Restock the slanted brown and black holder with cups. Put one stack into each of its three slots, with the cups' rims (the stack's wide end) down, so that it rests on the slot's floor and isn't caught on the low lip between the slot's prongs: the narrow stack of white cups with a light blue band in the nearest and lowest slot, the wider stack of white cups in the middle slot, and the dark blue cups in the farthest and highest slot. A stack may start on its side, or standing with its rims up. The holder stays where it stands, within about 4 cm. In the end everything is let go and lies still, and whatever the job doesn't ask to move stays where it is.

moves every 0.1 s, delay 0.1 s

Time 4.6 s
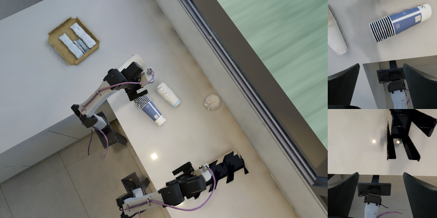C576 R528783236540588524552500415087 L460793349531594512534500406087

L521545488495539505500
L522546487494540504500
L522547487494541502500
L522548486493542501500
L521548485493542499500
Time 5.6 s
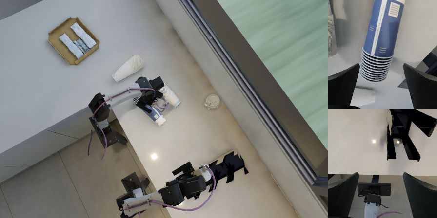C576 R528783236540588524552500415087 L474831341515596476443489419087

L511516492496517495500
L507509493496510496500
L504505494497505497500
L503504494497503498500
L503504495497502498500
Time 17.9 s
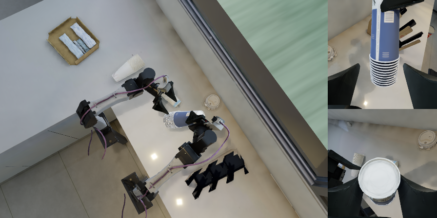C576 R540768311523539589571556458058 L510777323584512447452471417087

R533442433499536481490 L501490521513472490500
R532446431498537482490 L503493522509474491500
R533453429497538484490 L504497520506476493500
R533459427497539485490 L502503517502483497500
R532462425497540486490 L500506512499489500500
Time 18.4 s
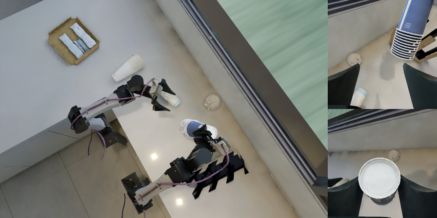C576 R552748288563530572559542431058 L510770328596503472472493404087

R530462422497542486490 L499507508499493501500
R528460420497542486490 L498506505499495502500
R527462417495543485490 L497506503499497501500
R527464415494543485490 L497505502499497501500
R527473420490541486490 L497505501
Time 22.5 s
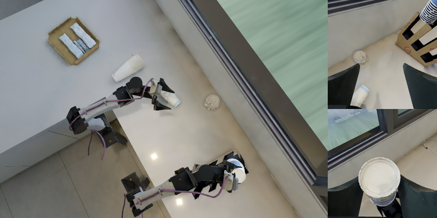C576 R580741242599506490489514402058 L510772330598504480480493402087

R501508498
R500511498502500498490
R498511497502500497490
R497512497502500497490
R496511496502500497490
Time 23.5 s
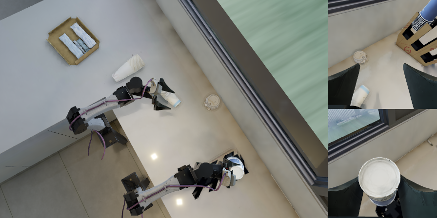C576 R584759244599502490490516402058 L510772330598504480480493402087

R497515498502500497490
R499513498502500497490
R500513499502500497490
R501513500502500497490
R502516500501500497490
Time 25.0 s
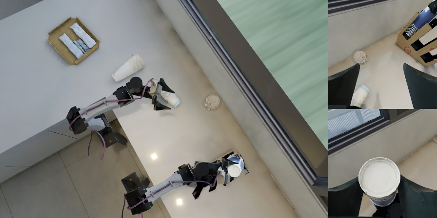C576 R587774246599493490491521403058 L510772330598504480480493402087

R505512502
R504510501
R502507501
R502505501
R502506500
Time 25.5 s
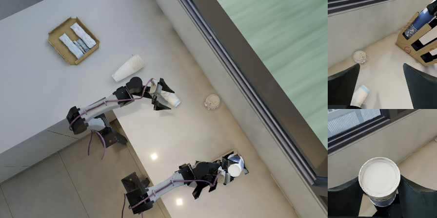C576 R588776246599493490492522403058 L510772330598504480480493402087

R501505500
R501504500
hold
hold
hold
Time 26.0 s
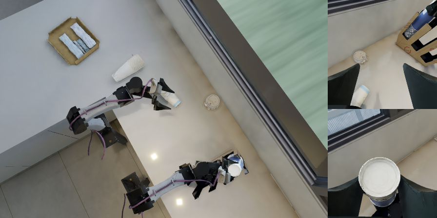C576 R588778246599494490491521403058 L510772330598504480480493402087

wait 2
R501503501
R502506501
R502507501
R502509501500500502490
R502508501
R502506501500500502490
R502506501
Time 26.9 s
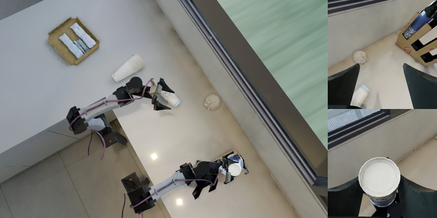C576 R589780247599494490491521403058 L510772330598504480480493402087

R502506501
R502504501
R501503500
hold
hold
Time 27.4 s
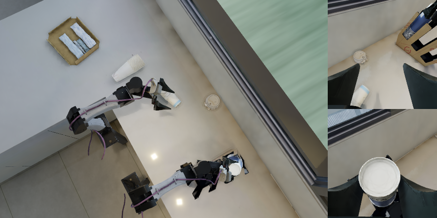C576 R589782247599496490491520402058 L510772330598504480480493402087

hold
R501504500500500501490
R501509501499500502490
R502510501500500501490
R503509502
R502506502
R501502501
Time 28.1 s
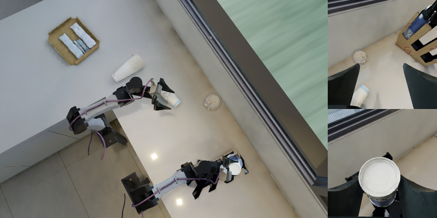C576 R590785247599497490491519402058 L510772330598504480480493402087

R500500500501500499514
R500500500501500499514
R500501500500500500512
R500504500
R500504500
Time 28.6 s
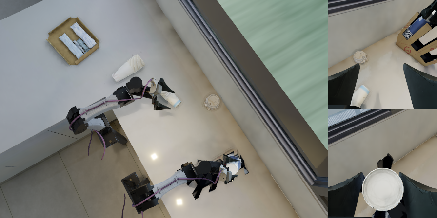C576 R590784247599495490491520403070 L510772330598504480480493402087

R500504500
R498494499501500499500
R496485498502500497500
R493475496503500495500
R489465495504500492500
R485454492505500490500
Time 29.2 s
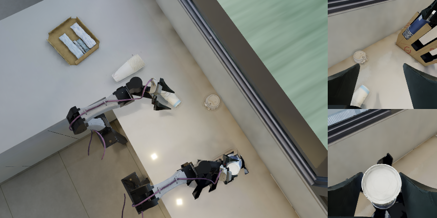C576 R590783247599495490491521403070 L510772330598504480480493402087

R482448490505500489500
R482450490505500489517
R483455490505500490517
R488468492503500493509
R492478495502500495500
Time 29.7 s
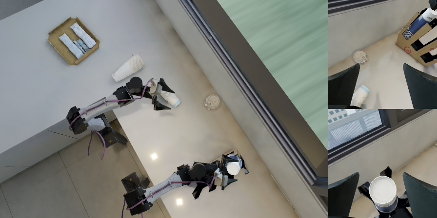C576 R585770245598486489493526404086 L510772330598504480480493402087

R495484497502500496500
R496486497501500497500
R496486497501500497500
R495486497502500497500
R496487498502500497500
R497489498501500497500
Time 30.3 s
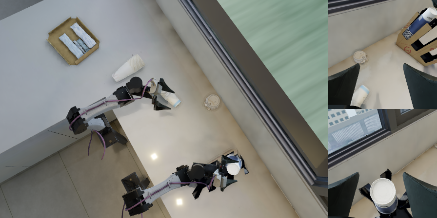C576 R584767244598484489494527404086 L510772330598504480480493402087

R499493499
R500496500
R500497500
R500497500
R500497500
R500498500
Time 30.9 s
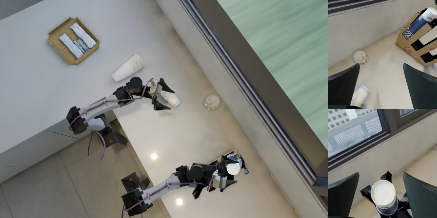C576 R584765244598482489494528404086 L510772330598504480480493402087

R500498500
R500498500
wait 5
L495506510500496503500
L489513521500492506500
L479525535499486511500
L472533548500481515500
L467538554501479517500
L465539556502478518500
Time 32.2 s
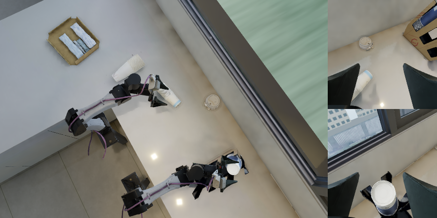C576 R584765244598482489494528404086 L503781340598518492495486401087

L462539556503479518500
L459539555503479519500
L457539553503480520500
L456540553503481521500
L456541553503482522500
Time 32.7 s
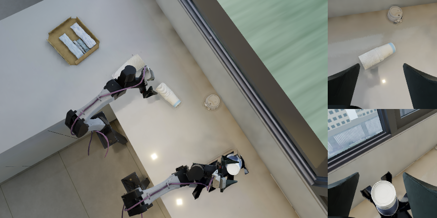C576 R584765244598482489494528404086 L486797359588544519527488404087

L455542554502483523500
L453539553502485524500
L451534553502486523500
L449531552502488523500
L448532550502489524500
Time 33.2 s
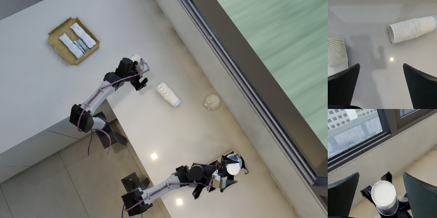C576 R584765244598482489494528404086 L466816376563570533550496413087

L446533548501491524500
L445534547499492524500
L446532544498493523500
L448530540498495521500
L456525531498497517500
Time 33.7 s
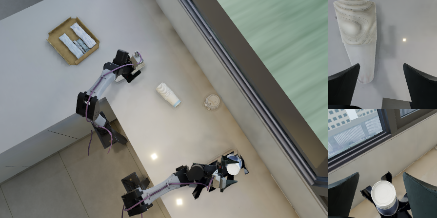C576 R584765244598482489494528404086 L445831392535587536559509420087

L463520524497498515500
L477511516498499510500
L488505512500500505500
L494501509
L496500508
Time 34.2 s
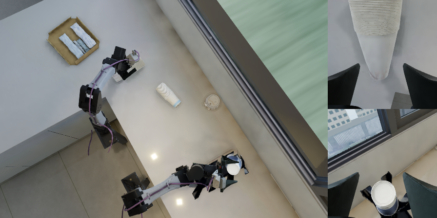C576 R584765244598482489494528404086 L435837397522592533559515421087

L496500507
L496500507
L496501506
L498502503
hold
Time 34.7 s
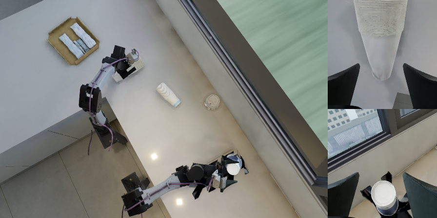C576 R584765244598482489494528404086 L434837399521592534559516421087

hold
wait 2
L502511502
L503522504498500501500
L504529506
L505532505
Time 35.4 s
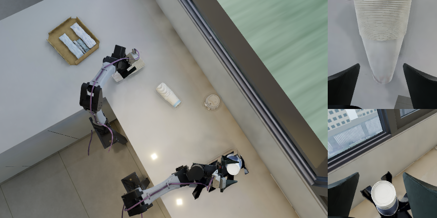C576 R584765244598482489494528404086 L434841401520592533559516421087

L506528504
L506527502
L506527501499500500500
L507529502
L505522498
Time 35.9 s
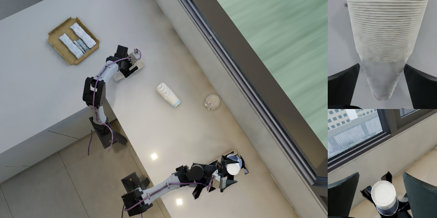C576 R584765244598482489494528404086 L436849406521592535559516421087

L504516494
L503509492
L504507493
L504507493499501500460
L503507493499500500460
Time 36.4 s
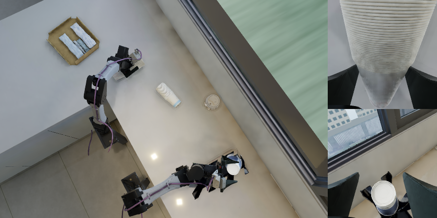C576 R584765244598482489494528404086 L436852407520592534559516421084

L502507493499500500460
L501507493499500500460
L501506493499500500460
L501506493
L501506493
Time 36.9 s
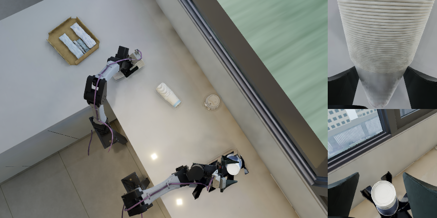C576 R584765244598482489494528404086 L436852407520592535559517421080

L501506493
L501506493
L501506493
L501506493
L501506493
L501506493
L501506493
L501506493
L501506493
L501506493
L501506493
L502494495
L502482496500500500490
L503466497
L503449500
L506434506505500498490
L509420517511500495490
